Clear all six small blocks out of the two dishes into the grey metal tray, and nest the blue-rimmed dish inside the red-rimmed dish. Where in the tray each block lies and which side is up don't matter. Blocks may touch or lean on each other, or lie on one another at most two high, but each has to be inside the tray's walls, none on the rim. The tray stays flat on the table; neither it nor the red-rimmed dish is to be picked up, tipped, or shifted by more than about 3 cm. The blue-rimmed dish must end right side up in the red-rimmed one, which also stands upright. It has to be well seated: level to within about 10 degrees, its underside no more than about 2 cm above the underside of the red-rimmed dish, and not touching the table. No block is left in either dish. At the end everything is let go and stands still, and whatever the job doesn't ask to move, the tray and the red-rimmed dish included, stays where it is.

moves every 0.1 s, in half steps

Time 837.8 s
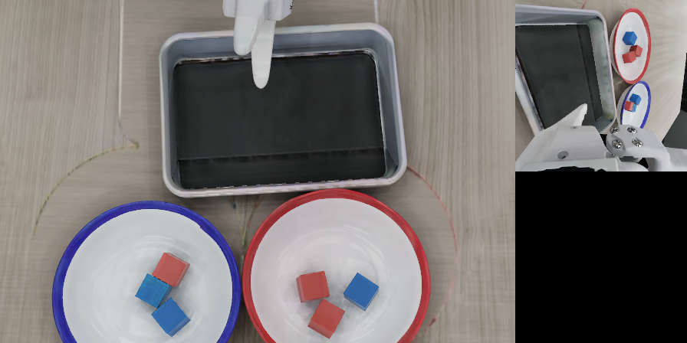C577 R499642298499569427510572568114

R506494492502494504495
R513486483502486506500
R517490481506480510490
R521496479509478512492
R523500475511476512485
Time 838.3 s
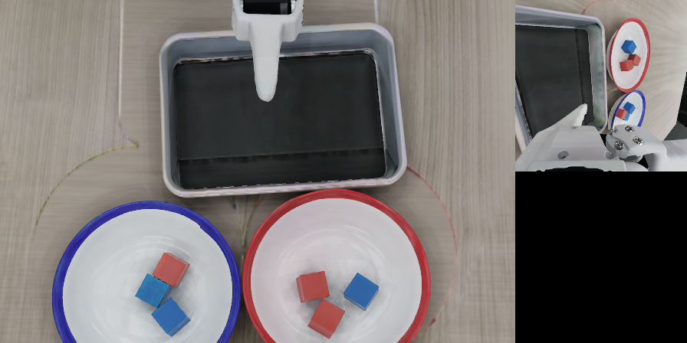C577 R501640294502572430498570572101

R523502471511474514489
R525504471515470517480
R525504473515468517485
R525504473515470517478
R527504471515470517485
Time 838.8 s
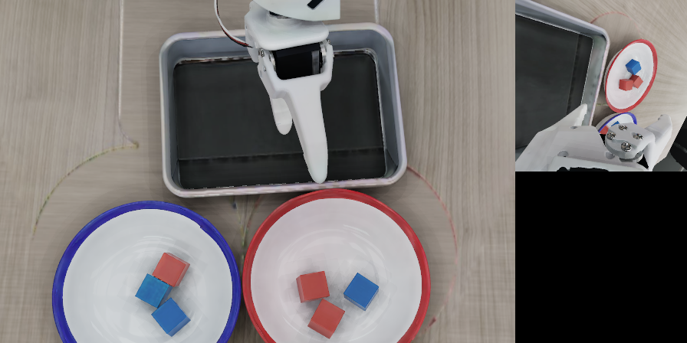C577 R506640287505580441471558576072

R527504471517468517479
R525504473517468517486
R525506473517468517481
R527506473517466517487
R527506471515466515483
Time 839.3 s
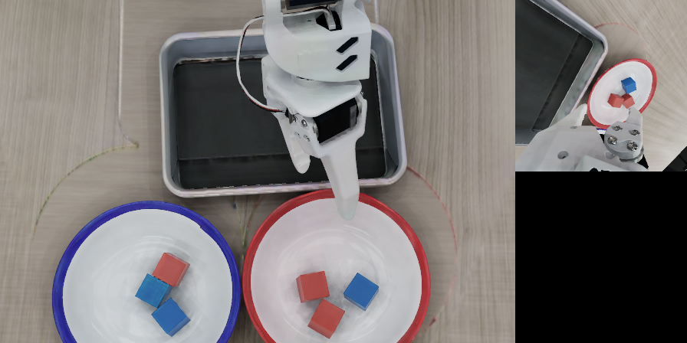C577 R510640279506589454443541571043

R527508471515468515489
R529508471517468513490
R529508471515468513495
R529508471513472511500
R527508473510476510500
